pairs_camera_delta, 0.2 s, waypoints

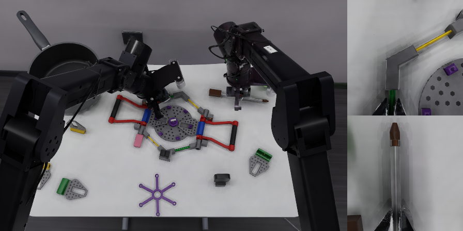R 183 -58 934, 20 44 87, -16 89 -42, 7. L -19 -53 936, 55 20 81, 27 87 -40, 6. Camera 841, 2 -42 -91

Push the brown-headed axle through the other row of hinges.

R: position x=-7 y=-12 z=-33 rotation rx=+0.0 ry=-1.4 rz=-1.8 grip=-7 | L: position x=-7 y=+10 z=+8 rotation rx=-1.5 ry=-2.0 rz=+0.5 grip=-6
